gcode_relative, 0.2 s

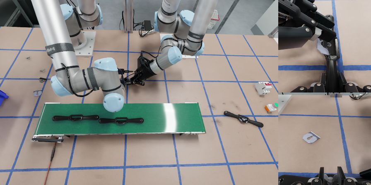R 338 -48 57, -80 0 -61, -1 100 2, 24. L 330 26 19, -1 -67 -74, -100 1 0, 24. Camera 808 13 706, -50 7 -86, 3 100 6

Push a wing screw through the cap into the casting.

T1 G91 G1 X-3.9 Y0.2 Z-4.0 A0.0 B0.0 C0.0 S0.0
T2 G91 G1 X0.0 Y0.0 Z0.0 A0.0 B0.0 C0.0 S0.3
